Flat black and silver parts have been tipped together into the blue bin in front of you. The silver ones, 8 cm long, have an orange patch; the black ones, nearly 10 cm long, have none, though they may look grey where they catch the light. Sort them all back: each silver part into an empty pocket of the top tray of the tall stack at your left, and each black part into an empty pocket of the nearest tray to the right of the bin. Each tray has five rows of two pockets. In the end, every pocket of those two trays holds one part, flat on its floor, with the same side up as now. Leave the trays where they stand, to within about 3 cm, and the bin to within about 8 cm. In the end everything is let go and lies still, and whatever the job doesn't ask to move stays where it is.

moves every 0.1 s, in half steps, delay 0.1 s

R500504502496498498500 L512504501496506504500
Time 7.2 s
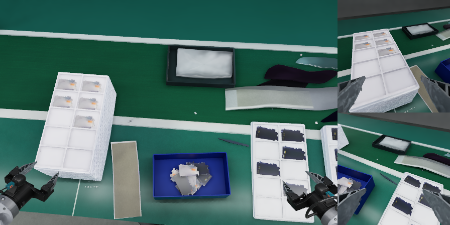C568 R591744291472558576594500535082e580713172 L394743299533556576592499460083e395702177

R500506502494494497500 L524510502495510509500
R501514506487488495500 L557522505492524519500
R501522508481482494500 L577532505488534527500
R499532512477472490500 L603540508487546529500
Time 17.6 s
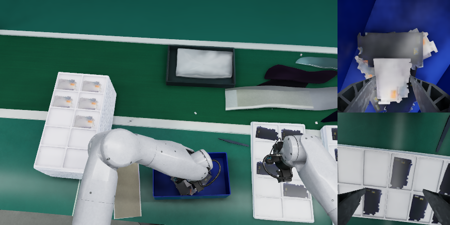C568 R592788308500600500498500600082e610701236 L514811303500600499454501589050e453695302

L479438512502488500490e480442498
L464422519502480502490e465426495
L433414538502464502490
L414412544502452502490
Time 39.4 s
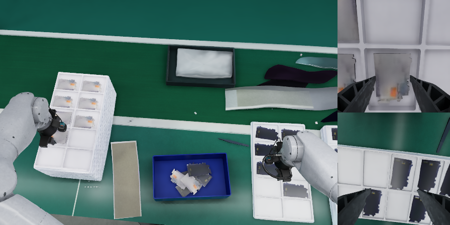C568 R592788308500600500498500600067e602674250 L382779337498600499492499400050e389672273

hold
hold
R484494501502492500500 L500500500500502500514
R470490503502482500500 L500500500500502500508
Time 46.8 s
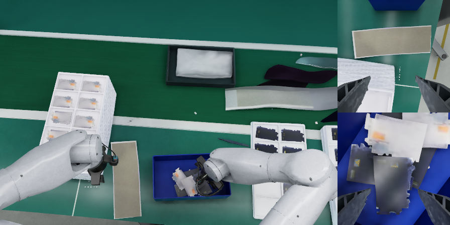C568 R527816305488599505441488580068e585695283 L432765302500600500504500400067e385661255

R500508498
R500504500500498500477
R500502500500498500477
R500502500500500500486
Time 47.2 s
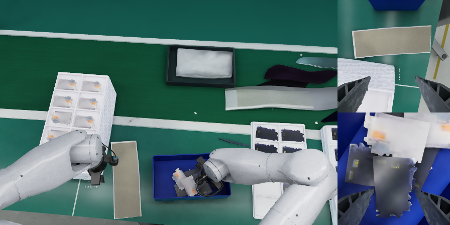C568 R527817305488599505441488580054e585696283 L432765302500600500504500400067e385661255

R500502498500500500492
R500500498500500500492
R500500500500500500492
R500494500
R500486498
R500472500
R502462502
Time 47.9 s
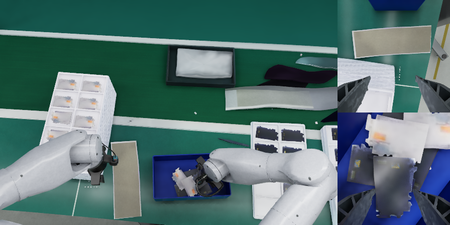C568 R527815304488599505440489580054e586694282 L432765302500600500504500400067e385661255

R500438504
R500420502
R504394504
R508376503502502500490
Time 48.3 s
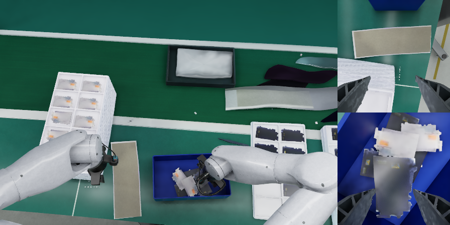C568 R528803303488599504440490580054e589688278 L432765302500600500504500400067e385661255

R531372507504508500490
R553374509504512500490e559468400
R585400512500520498490e564496388
R606424516500526498490
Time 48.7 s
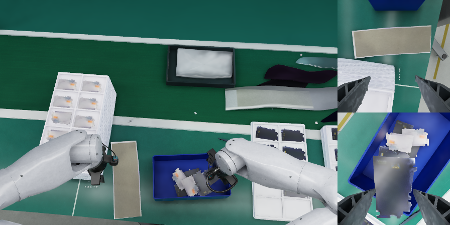C568 R539777302492600502446493584054e599680260 L432765302500600500504500400067e385661255

R622458519500530498490
R628482520500532498490
R632506518500532496490
R630520516500532496490
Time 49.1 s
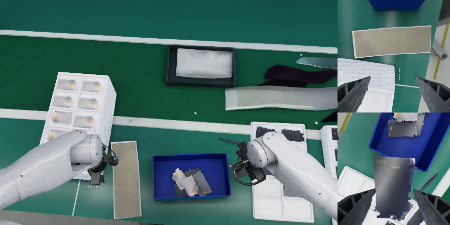C568 R566773305497600502463497593054e608687243 L432765302500600500504500400067e385661255

R626536512498532496490
R624548513498530496490
R620558511498528496490
R617566509497526494490
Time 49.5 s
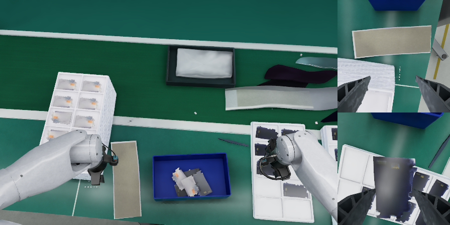C568 R591782309500600502483498599054e609693238 L432765302500600500504500400067e385661255

R613576506497524494490
R609582504495524492490
R599592501495522492490
R590596500495516492490
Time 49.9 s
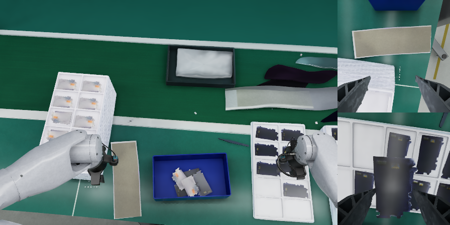C568 R612798311503600502500498600054e608693246 L432765302500600500504500400067e385661255

R564590496495510494490
R544582496495508494490
R520564496496504496490
R510548495
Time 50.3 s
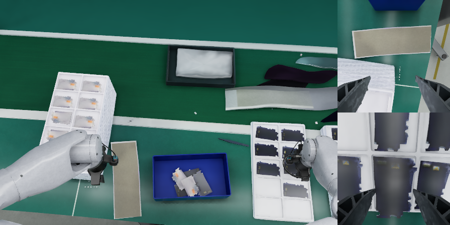C568 R622814311506600500507500600054e604695257 L432765302500600500504500400067e385661255

R502530498
R500520500
R498510502
R498502502
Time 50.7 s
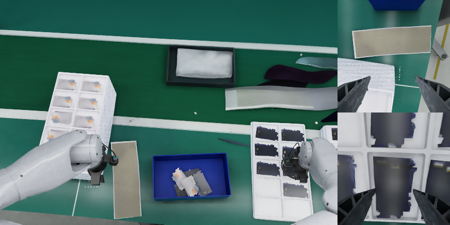C568 R622819311507600499507501600054e603698261 L432765302500600500504500400067e385661255

hold
hold
hold
hold
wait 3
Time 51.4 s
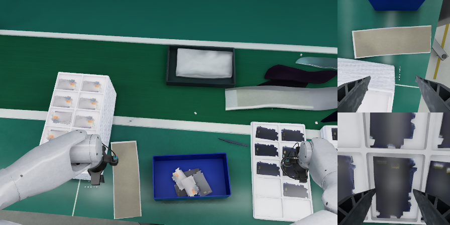C568 R622819311507600499506501600054e603698261 L432765302500600500504500400067e386661255

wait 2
R500500500500500500514 L514504499498506500500
R500500500500500500507 L526510498498510500500
R500494500 L552522497498522498500
R500486500 L576530493498532498500
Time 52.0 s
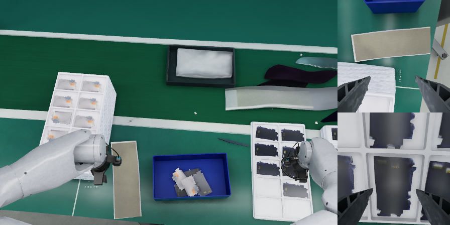C568 R622818311507600499507501600061e603697260 L438767302501600500496500400067e389661261

R496472498 L597540487496542498500
R492462497 L611548484494548497500
R466446497500496504508 L619552485494550497500
R443432495501494506508 L621554487496550496500
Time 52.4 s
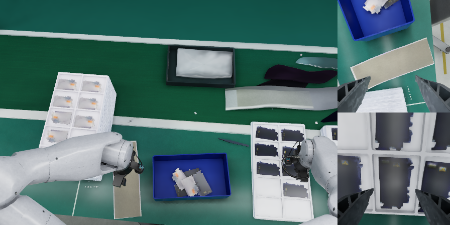C568 R619811310506600498505502600063e605694255 L459775301503600497465499406067e403662278

R419422495503494506505 L623556485496550496500
R403416495505492508500 L623558483496550496500
R399422497505490510500 L623560483495550494500e609554568
R407430499505492508500 L621560483497550494500e607562554
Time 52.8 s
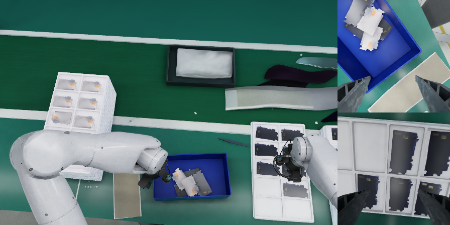C568 R604797308503600498500502600068e608691245 L481784299504600495438499421067e422668292

R434452498505494506500 L617564479497546494500
R456470500504496504500 L614566477495546494500
R482488498 L594564477496538496500
R494498499 L580562478498532496500
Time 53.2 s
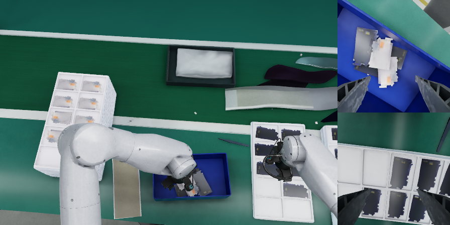C568 R592788308500600500497500600068e609692239 L506798296507599491415501448067e444680300

L550552479498520496500
L525542484500510498500
L509524491
L503510494
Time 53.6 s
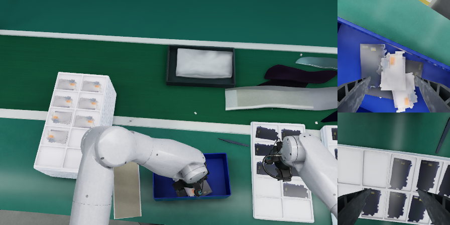C568 R592788308500600501497499600068e609693239 L513806294507599490410502457067e453687301

L502502498
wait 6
L500516502
L502530504
L502540500500498498500
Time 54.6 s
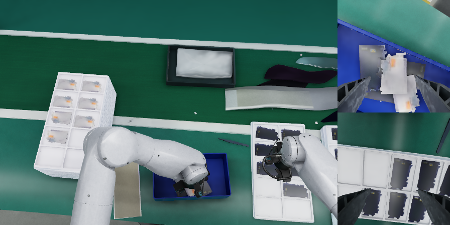C568 R592788307500600500497500600068e609693239 L513809294508599490410503457067e454690301

L502544496
L498536496
L500524498
L500512500
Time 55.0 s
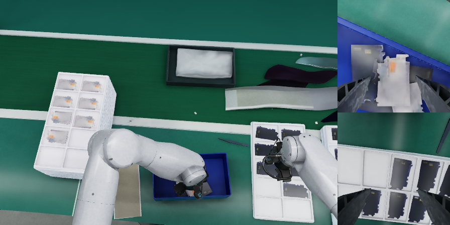C568 R592788307500600500497500600068e609693239 L513816294509599491410504456067e455694302

L500508500
L500504500500500500475
L500502500500500500475
L500500500500500500485
